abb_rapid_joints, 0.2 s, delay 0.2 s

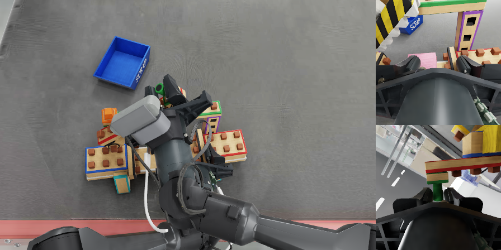R joints 65 91 -74 90 -58 -112, 342 13 314, 98 14 -15, -20 82 -53, 18. L joints -68 115 -75 75 65 65, 317 -46 96, 89 8 -44, 6 -100 -6, 62. Camera -6 -4 840, 46 -5 -88, -4 -100 3
T_ROB_R: MoveAbsJ [65.1,91.0,-74.2,89.7,-58.3,-112.4], vmax, fine, tool0;
T_ROB_R: g_MoveTo 17.9;
T_ROB_L: MoveAbsJ [-68.1,114.9,-74.7,75.1,64.8,65.0], vmax, fine, tool0;
T_ROB_L: g_MoveTo 61.6;

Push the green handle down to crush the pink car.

T_ROB_R: MoveAbsJ [65.1,91.0,-74.2,89.6,-58.3,-112.5], vmax, fine, tool0;
T_ROB_R: g_MoveTo 14.2;
T_ROB_L: MoveAbsJ [-68.1,115.8,-77.3,75.6,66.6,65.7], vmax, fine, tool0;
T_ROB_L: g_MoveTo 61.5;
